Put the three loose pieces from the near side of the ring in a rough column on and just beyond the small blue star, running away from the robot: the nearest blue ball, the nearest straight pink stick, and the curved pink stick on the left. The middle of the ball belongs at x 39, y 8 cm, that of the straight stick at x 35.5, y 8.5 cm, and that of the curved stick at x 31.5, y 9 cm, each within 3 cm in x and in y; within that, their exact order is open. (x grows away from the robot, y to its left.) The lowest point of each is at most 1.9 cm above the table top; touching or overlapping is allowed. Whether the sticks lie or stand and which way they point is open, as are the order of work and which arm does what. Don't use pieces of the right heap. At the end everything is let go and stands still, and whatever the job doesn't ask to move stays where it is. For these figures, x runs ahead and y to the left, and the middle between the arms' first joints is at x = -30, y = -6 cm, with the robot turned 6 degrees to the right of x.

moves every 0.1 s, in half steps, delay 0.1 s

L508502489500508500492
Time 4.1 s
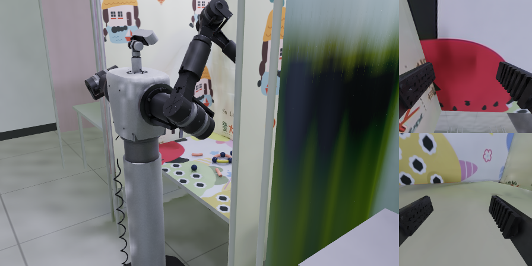C520 R586644603527595516576469557080e509512606 L466696783496600499561501421080e413676745

L515506476498516499492
L531508458500524497489
L543512440500530497491
L556514420498532499488
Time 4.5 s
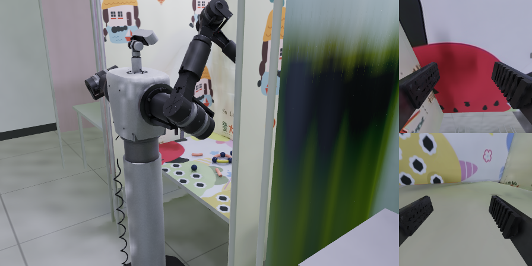C520 R586644603527595516576469557080e509512606 L472697776497600500547502412066e415676743

L566516409498530499490
L571516403498532499491
L569516405498532499494
L557514418500532497500
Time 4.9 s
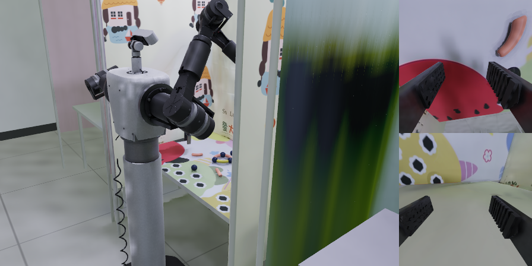C520 R586644603527595516576469557080e509512606 L487699757498600501526501403053e420676737

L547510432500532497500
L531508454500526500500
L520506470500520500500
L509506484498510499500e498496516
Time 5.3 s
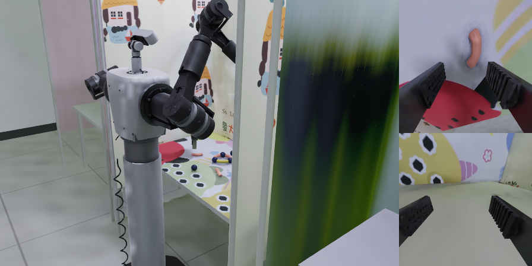C520 R586644603527595516576469557080e509512606 L494701747499600502508502400053e424676734

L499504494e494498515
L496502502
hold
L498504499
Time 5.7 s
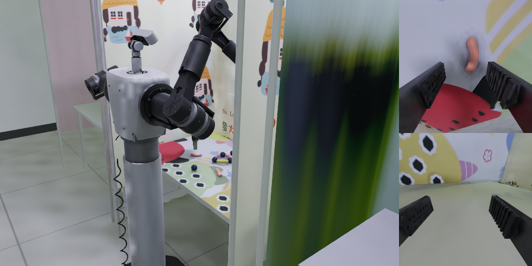C520 R586644603527595516576469557080e509512606 L495701745500600501505501400053e424675736

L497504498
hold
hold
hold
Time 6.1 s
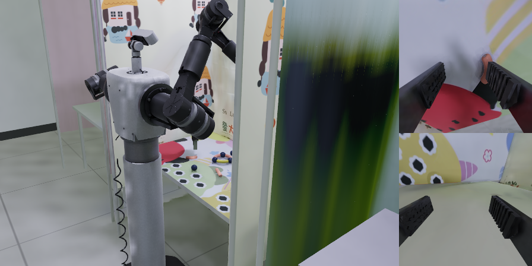C520 R586644603527595516576469557080e509512606 L495701745500600501505501400053e424675736

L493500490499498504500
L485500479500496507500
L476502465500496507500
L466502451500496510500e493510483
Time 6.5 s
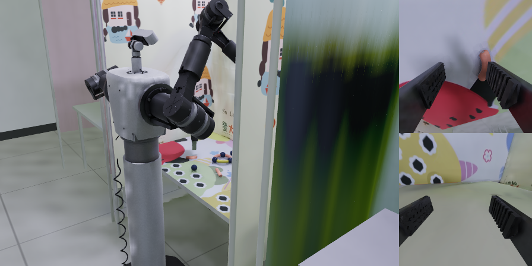C520 R586644603527595516576469557080e509512606 L492701742496600501507501400053e424676734

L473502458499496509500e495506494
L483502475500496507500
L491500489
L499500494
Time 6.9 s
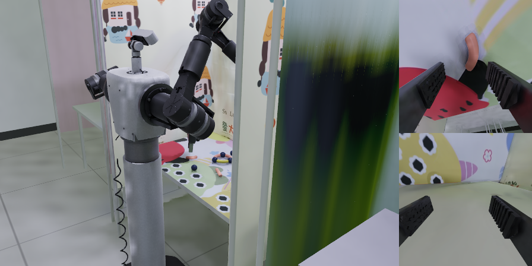C520 R586644603527595516576469557080e509512606 L488701736491600501510502401053e423677732

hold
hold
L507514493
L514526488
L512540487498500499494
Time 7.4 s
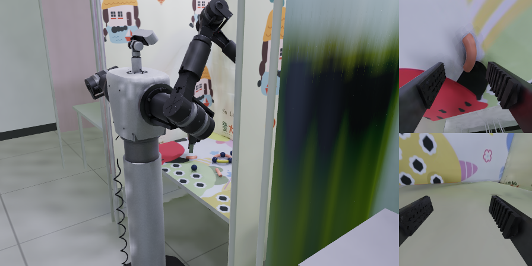C520 R586644603527595516576469557080e509512606 L489704734490600501510502401053e423677732

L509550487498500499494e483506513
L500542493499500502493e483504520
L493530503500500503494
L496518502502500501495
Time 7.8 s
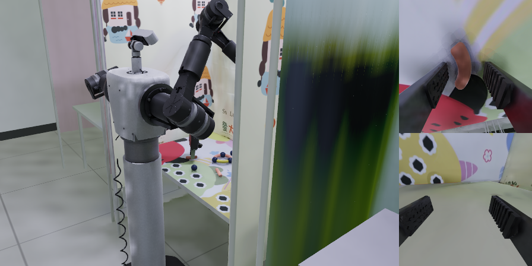C520 R586644603527595516576469557080e509512606 L491712732491600500510501401044e421678733

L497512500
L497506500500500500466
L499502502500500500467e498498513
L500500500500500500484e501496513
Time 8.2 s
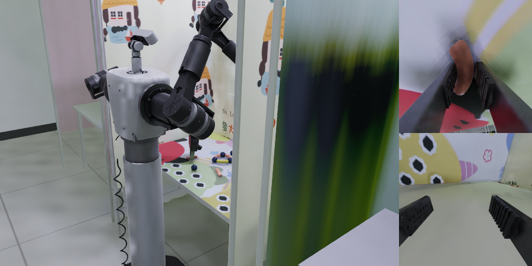C520 R586644603527595516576469557080e509512606 L490714732491600500511501401018e419679733

L499500502500500500491
L500500500500500500491
L500500500500500500492
hold
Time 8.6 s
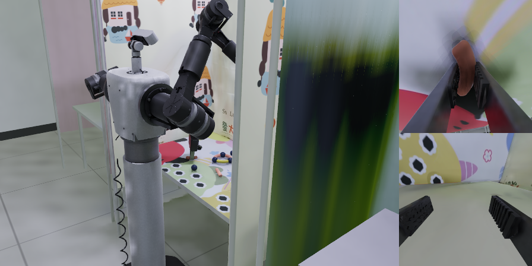C520 R586644603527595516576469557080e509512606 L490714732491600500510501401018e419678734

hold
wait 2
L500486500
L500472500
L518456513500518500490
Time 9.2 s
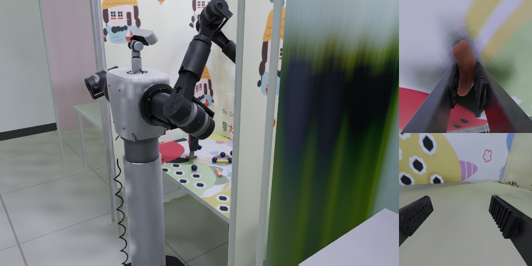C520 R586644603527595516576469557080e509512606 L490712732490600500510501401018e420677735

L534446525500534500490
L564462551501546498490
L587482571501558498490e557424588
L592490581503560500490e558414584
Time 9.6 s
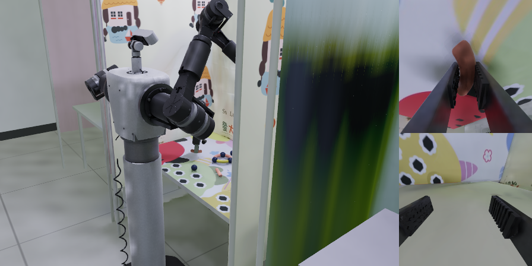C520 R586644603527595516576469557080e509512606 L499705738491600501480499402018e429669743

L592494584504560501490
L578500569503558500490
L562508557503558500490
L539512535503548500490
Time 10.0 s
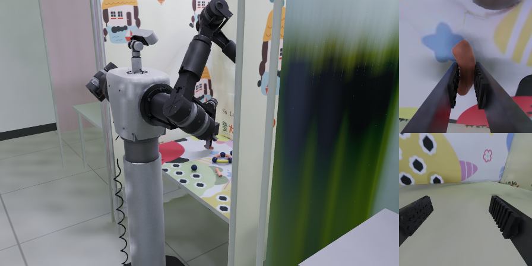C520 R586644603527595516576469557080e509512606 L517705753493600506437500422018e439654756

L516518519503538500490
L504512508502520501490
L498504503
hold
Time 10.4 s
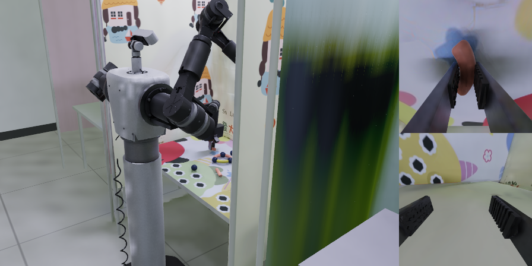C520 R586644603527595516576469557080e509512606 L521708757494599509421501439018e441650759

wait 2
L500510500
L500518500
L500520500
L500520500
